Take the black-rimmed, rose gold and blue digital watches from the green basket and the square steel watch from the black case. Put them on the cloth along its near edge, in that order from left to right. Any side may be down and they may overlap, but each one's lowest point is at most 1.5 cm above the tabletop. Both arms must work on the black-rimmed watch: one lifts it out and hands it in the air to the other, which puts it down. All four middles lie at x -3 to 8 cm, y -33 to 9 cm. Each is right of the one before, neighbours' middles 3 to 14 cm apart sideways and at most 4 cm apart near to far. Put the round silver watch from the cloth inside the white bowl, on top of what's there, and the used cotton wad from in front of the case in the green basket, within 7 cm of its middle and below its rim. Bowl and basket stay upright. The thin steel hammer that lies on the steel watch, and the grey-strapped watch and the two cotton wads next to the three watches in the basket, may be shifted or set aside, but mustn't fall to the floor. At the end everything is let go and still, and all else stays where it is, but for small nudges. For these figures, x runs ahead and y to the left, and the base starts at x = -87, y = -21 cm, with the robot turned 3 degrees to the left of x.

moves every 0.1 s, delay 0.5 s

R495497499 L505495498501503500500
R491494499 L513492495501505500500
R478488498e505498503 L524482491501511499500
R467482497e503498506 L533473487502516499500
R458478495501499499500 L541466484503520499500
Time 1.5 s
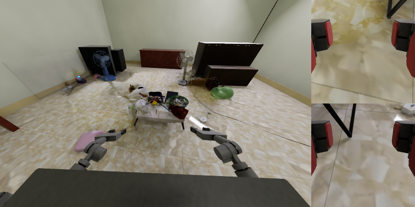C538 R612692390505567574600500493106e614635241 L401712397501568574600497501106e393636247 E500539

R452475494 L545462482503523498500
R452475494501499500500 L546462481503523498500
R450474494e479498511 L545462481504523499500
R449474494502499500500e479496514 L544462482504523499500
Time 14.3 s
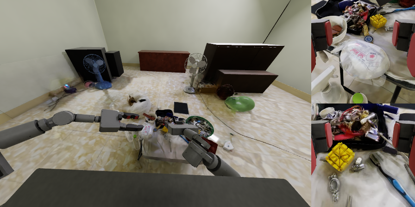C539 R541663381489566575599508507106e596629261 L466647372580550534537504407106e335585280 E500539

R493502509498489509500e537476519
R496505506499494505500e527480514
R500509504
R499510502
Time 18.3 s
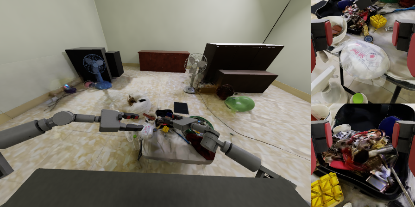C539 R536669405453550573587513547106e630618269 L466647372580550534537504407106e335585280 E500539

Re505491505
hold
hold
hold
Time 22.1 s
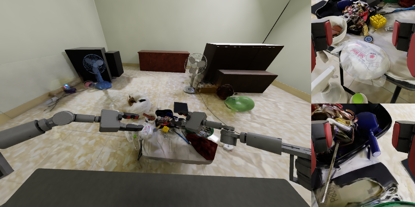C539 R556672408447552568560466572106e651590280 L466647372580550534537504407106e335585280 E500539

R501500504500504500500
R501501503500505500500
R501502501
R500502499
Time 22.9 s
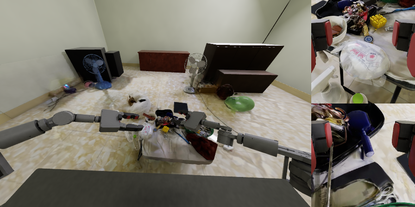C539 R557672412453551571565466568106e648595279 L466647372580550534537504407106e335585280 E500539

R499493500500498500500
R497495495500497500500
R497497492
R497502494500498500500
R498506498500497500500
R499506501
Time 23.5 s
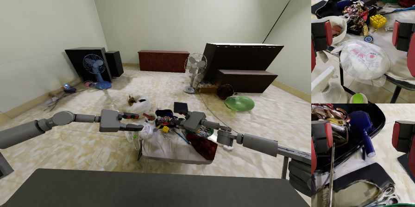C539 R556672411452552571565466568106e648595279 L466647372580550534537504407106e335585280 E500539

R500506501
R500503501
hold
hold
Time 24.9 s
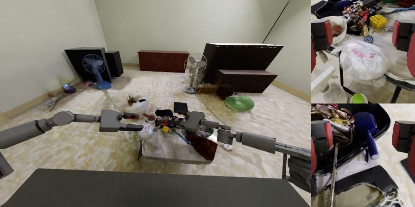C539 R554674412449552569562466571106e647593281 L466647372580550534537504407106e335585280 E500539

R499500496
R499500496
R501492498
R501485498
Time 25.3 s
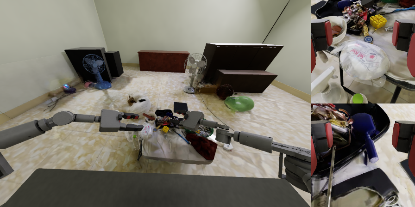C539 R553674413449551569562466571106e646594282 L466647372580550534537504407106e335585280 E500539

R503486493
R505487487500498500500
R503494489
R503499493
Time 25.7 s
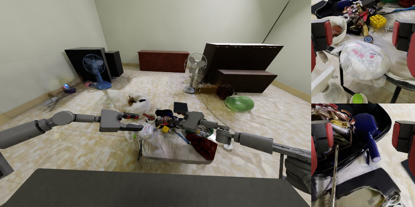C539 R553674412449551569562467571106e647594281 L466647372580550534537504407106e335585280 E500539

R501503498
R500503501
R500501502
hold
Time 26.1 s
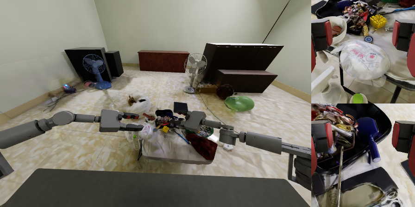C539 R554670408448552568560466572106e651590280 L466647372580550534537504407106e335585280 E500539

hold
hold
hold
R499501506
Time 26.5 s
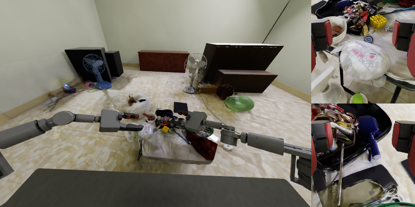C539 R555670407448552568560466572106e651590279 L466647372580550534537504407106e335585280 E500539

R499503512
R499506510
R499508506
R499507501
R499504498
R500502496
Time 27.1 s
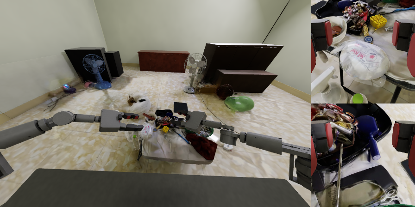C539 R554671409448552568560466572106e650590280 L466647372580550534537504407106e335585280 E500539

R500500496
R500499496
R500497496
R500497495
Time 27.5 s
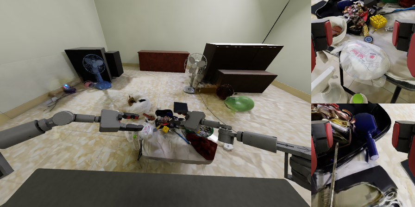C539 R554673411447552568560466572106e648591282 L466647372580550534537504407106e335585280 E500539

R500497495
R500497495
R500497494
R500497493
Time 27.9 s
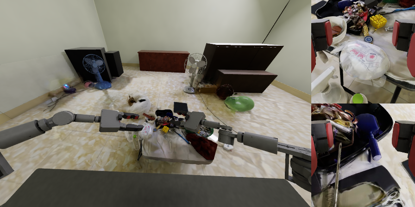C539 R554673409447552568560466572106e649592281 L466647372580550534537504407106e335585280 E500539

R501498493
R500499495
R501500496
R500500498
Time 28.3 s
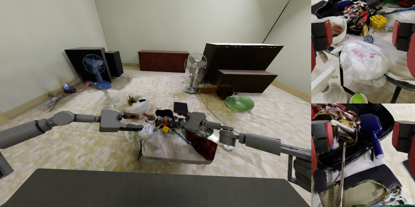C539 R553672407447552567560467573106e650591279 L466647372580550534537504407106e335585280 E500539

hold
hold
hold
R499500498499499501500
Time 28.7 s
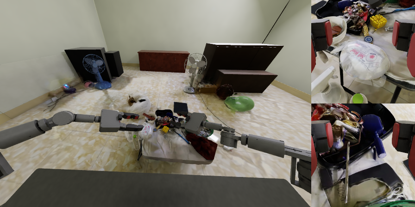C539 R553671404447552567560467573106e652592277 L466647372580550534537504407106e335585280 E500539

R497500496498497502500
R493499491496494505500
R491499488494491508500
R488498484492488510500
R486497481490485512500
R486500480491486511500e469513519
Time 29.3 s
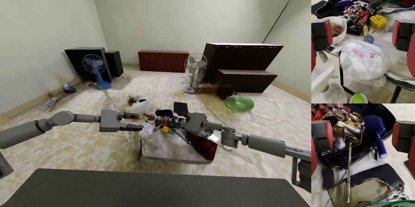C539 R552671403446552566559468574106e652590278 L466647372580550534537504407106e335585280 E500539

R480502474491485511500e456532516
R486509479492489508500
R484511478493491507500
R488510485496495504500
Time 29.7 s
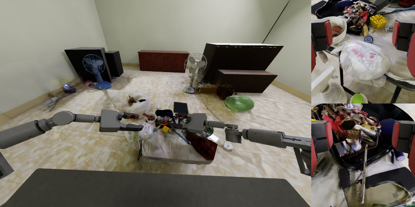C539 R549672398431550552551483584106e649582286 L466647372580550534537504407106e335585280 E500539

R492512490
R498510498
R499511500e496511499 Le499504500
R500505500
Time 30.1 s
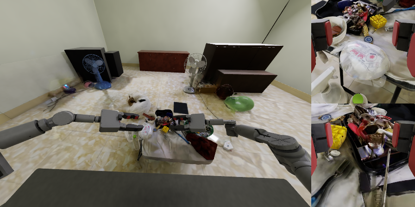C539 R544674390417544534537499593106e633591293 L466647371580550534537504407106e335585280 E500539

L500498500
L500497500
hold
hold
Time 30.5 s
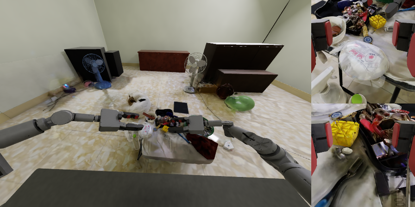C538 R542673386414543529533502594106e627596294 L468642369580550535538504408106e338582276 E500539

hold
hold
R499502499501502500500
R497504498502504499500
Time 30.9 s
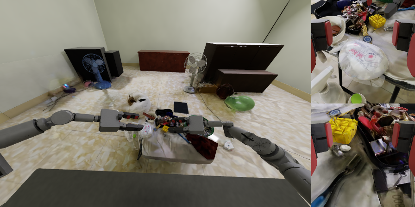C538 R543675386415543529533502594106e625597293 L468642369580550535538504407106e338582276 E500539

R497502495501503499500
R499499493
R497502489 L500505500
R498500492 L500506500
R499499496 L500504500
L500502500
hold
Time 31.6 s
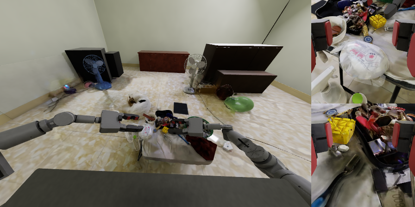C538 R541680388416543534537500593106e617606290 L466647372580550534537504407106e336585279 E500539

hold
hold
hold
R500499498
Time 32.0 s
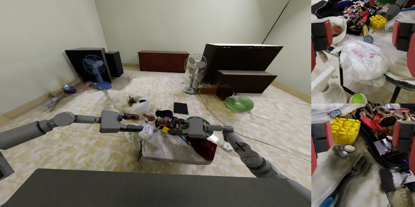C538 R540680385416543534537500593106e613611287 L466647372580550534537504407106e336585279 E500539

R500499497
R499498496500501500500
R499496497e487511490
R498496496500501500500
R499495496500502500500
R498496495
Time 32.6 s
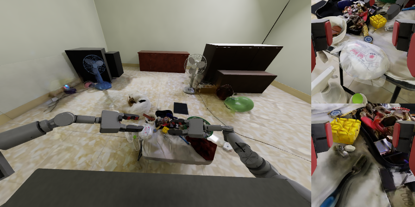C538 R540680385416543534538500593106e612612286 L466647372580550534537504407106e336585279 E500539

R498496495
R499498497
hold
hold
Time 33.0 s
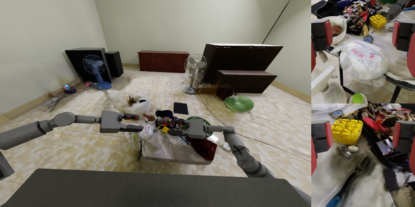C538 R540679383417543535539500592106e608615283 L466648372580550534537504407106e336585279 E500539

hold
R502498509498501501500
R504496517496501502500
R505501516
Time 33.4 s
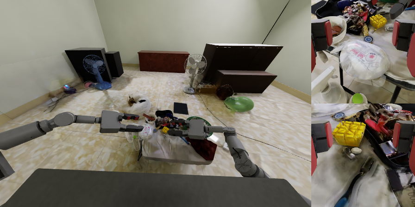C538 R540678382417543536540500592106e606617281 L466648372580550534537504407106e336585279 E500539

R505507511
R504509505
R501508501
R500504496
R501502494
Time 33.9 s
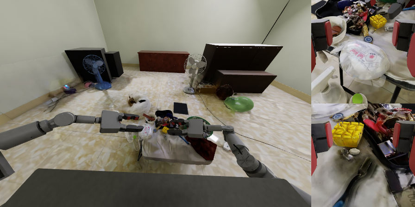C538 R540678385416543535540504592106e609613285 L466648372580550534537504407106e336585279 E500539

R500501492
R500501493
R499501495
R499501498
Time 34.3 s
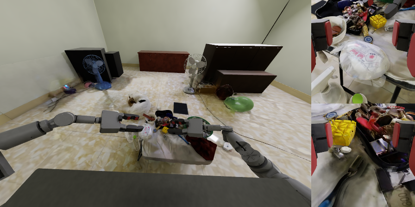C538 R540680387416542535540503591106e614610287 L466648372580550534537504407106e336585279 E500539

hold
hold
hold
R500499499
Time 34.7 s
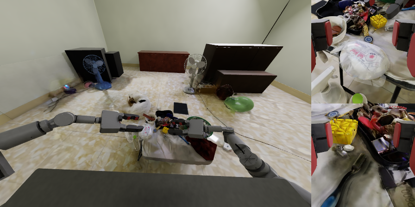C538 R541680385417542536541503591106e611613285 L466648372580550534537504407106e336585279 E500539

R500498498
R500498496
R500499496
R500499497
R500497497
R499496497
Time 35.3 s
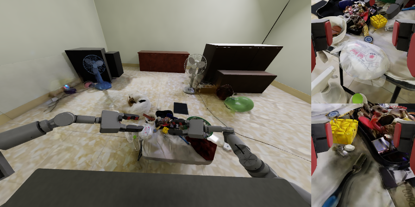C538 R541680385417542536541503591106e611613285 L466648372580550534537504407106e336585279 E500539

R499496497
R500496496
R500496496
R499497496
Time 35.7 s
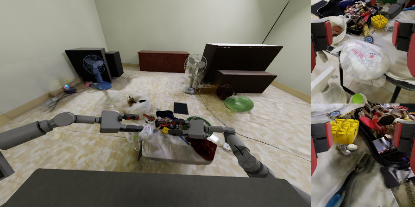C538 R541680384417542536541504591106e609614283 L466648372580550534537504407106e336585279 E500539

R499497496
R500497498
hold
hold
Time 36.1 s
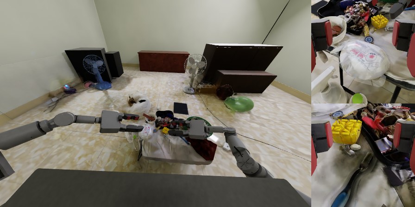C538 R541679382417543535541504591106e608616282 L466648372580550534537504407106e336585279 E500539

hold
R499498501499502500500
R498497501498504500500
R493494502494509500500
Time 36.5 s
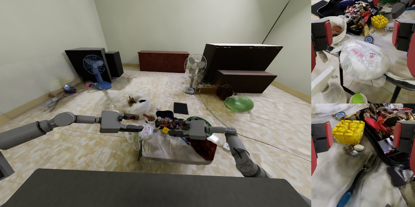C538 R541678381417543535541504591106e606617281 L466648372580550534537504407106e336585279 E500539

R491492503491515501500
R487490504489518501500
R487490506487520501500
R489492508490523501500
R491494507493524501500
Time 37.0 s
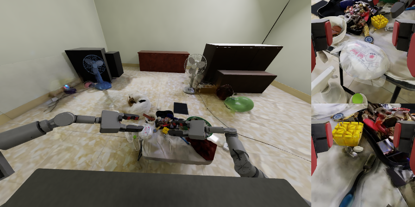C538 R541677381419544538545507589106e602619278 L466648372580550534537504407106e336585279 E500539

R491497506493524501500
R492495508493524502500e460495459
R492495509494524502500e471495461
R491496509494523501500
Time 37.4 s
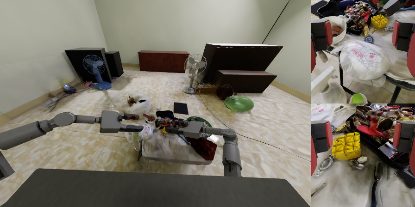C538 R537674384430550552567520571106e584624266 L466648372580550534537504407106e336585279 E500539

R495496508495520500500
R497495508497516500500e500503487
R500498508499511500500e503503494
R499499508500507500500
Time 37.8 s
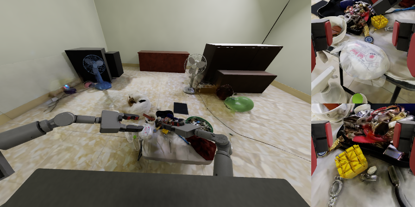C538 R533672388450554567587529541106e565623251 L466648372580550534537504407106e336585279 E500539

R500498504500504500500
R501496501e503501499
R501496501e504502499
R501496501
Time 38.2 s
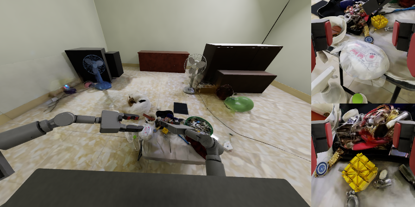C538 R530672392468559574594531516106e560623242 L466648372580550534537504407106e336585279 E500539

R500496500
R501496501
R501497501
R500498500
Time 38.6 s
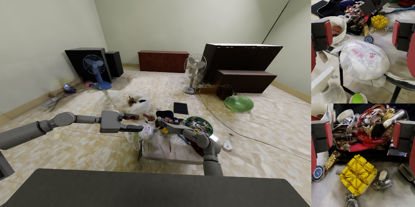C538 R530673392472560575595530511106e560623242 L466648372580550534537504407106e336585279 E500539

hold
hold
hold
R501502502
R503505503
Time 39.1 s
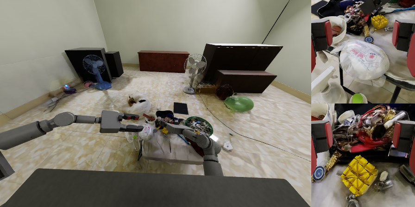C538 R530673393472559575595530511106e560623242 L466648372580550534537504407106e336585279 E500539

R502505502e518510503
R501504502e522512503
R502504503
R500504502
R500502504e515506506
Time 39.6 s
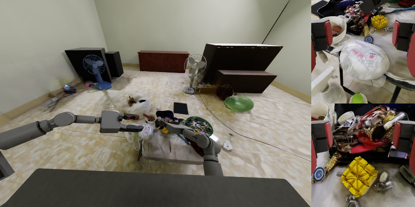C538 R530673393472559576595531511106e561624242 L466648372580550534537504407106e336585279 E500539

R500500505e520508509
R501500506500499501500
R500500506
R500500506500497500500
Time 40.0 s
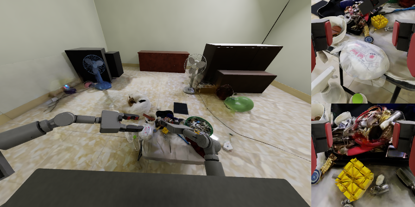C538 R532674395472559576595530511106e567627244 L466648372580550534537504407106e336585279 E500539

R500500505500495500500e525505516
R501501502e521505511
hold
hold
